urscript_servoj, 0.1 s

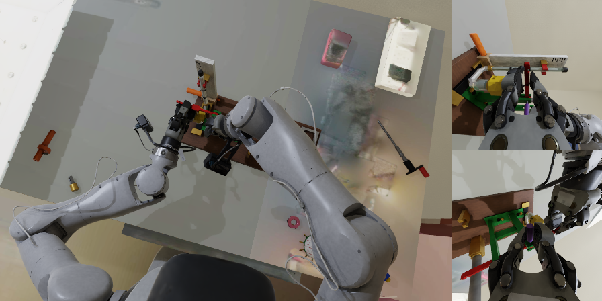R joints 42 -94 -47 -68 -76 -28 -41, 467 107 182, 2 48 -88, 7 88 48, 13. L joints -121 39 141 -118 -49 -2 48, 524 200 174, 100 -9 -3, 3 0 100, 10. Camera 242 4 1031, 21 6 -98, 26 -97 0
servoj([0.7314, -1.6361, -0.8195, -1.1906, -1.3272, -0.4827, -0.7226]) # right
rq_move(228) # right
servoj([-2.1055, 0.6767, 2.4670, -2.0526, -0.8584, -0.0361, 0.8314]) # left
rq_move(234) # left

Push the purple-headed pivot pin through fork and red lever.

servoj([0.7277, -1.6382, -0.8224, -1.1807, -1.3309, -0.4822, -0.7275]) # right
rq_move(255) # right
rq_move(255) # left
